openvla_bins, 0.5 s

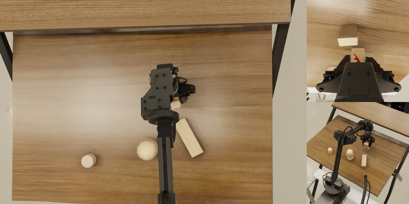R 43 -6 721, 17 22 96, 97 -20 -13, 29. Camera 786, -8 -1 -100

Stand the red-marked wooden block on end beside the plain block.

119 127 137 84 128 126 0
